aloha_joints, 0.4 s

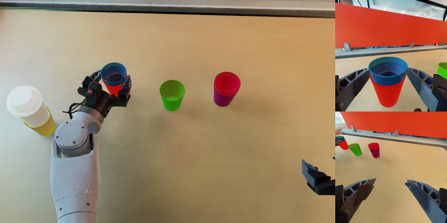R joints -119 -79 125 -134 -2 49 49, 350 -312 143, 77 20 -60, 25 -97 -1, 79. L joints 74 -87 -103 -68 5 0 -30, 630 224 85, 95 -28 -14, -28 -96 0, 75. Camera 102 48 813, 49 2 -87, 3 -100 0
[1.290, -1.514, -1.795, -1.187, 0.087, 0.000, -0.520, 0.95, -2.072, -1.384, 2.188, -2.336, -0.041, 0.861, 0.858, 1.00]

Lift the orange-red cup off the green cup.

[1.281, -1.509, -1.800, -1.153, 0.084, -0.029, -0.519, 0.43, -2.072, -1.384, 2.188, -2.336, -0.041, 0.861, 0.858, 1.00]
